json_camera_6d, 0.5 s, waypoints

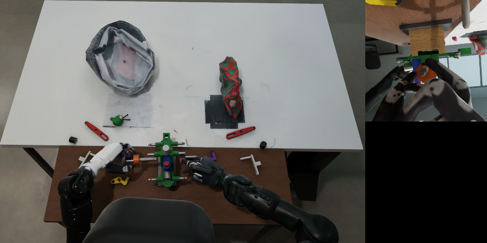R 2 123 1079, -72 -69 -8, 8 -20 98, 31, tips -75 87 152, -81 138 161, -83 101 130, -110 121 131, -96 103 84. L -157 124 1070, 96 16 24, 5 -92 40, 31, tips 65 96 155, 69 148 160, 74 111 130, 101 133 132, 88 112 84. Camera 1102, 1 -49 -87
{"right": {"position": [0.002, 0.123, 1.079], "rotation": [0.693, -0.693, -0.197, 0.081, -0.197, 0.977], "gripper": 0.031, "thumb": [-0.075, 0.087, 0.152], "index": [-0.081, 0.138, 0.161], "middle": [-0.083, 0.101, 0.130], "ring": [-0.110, 0.121, 0.131], "little": [-0.096, 0.103, 0.084]}, "left": {"position": [-0.157, 0.124, 1.070], "rotation": [-0.283, 0.369, 0.885, 0.050, -0.916, 0.398], "gripper": 0.031, "thumb": [0.065, 0.096, 0.155], "index": [0.069, 0.148, 0.160], "middle": [0.074, 0.111, 0.130], "ring": [0.101, 0.133, 0.132], "little": [0.088, 0.112, 0.084]}}

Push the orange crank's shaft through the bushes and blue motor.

{"right": {"position": [-0.004, 0.123, 1.078], "rotation": [0.691, -0.695, -0.199, 0.077, -0.204, 0.976], "gripper": 0.000, "thumb": [-0.075, 0.087, 0.152], "index": [-0.081, 0.138, 0.161], "middle": [-0.083, 0.101, 0.130], "ring": [-0.110, 0.121, 0.131], "little": [-0.096, 0.103, 0.084]}, "left": {"position": [-0.157, 0.124, 1.070], "rotation": [-0.285, 0.372, 0.883, 0.053, -0.914, 0.402], "gripper": 0.000, "thumb": [0.065, 0.095, 0.155], "index": [0.070, 0.149, 0.160], "middle": [0.074, 0.111, 0.130], "ring": [0.101, 0.133, 0.132], "little": [0.088, 0.112, 0.084]}}
